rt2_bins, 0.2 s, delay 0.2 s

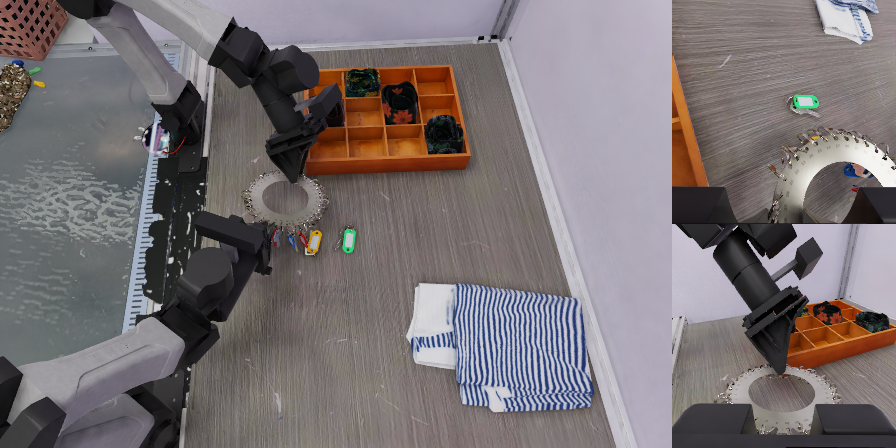R 195 2 114, 40 90 -19, 91 -41 0, 11. L 244 136 79, 39 -54 -75, -34 -84 42, 27. Camera 291 -361 832, 3 45 -89, 100 -7 0

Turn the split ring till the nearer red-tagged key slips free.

0 128 129 131 106 138 128 215 128 130 131 135 125 128 255
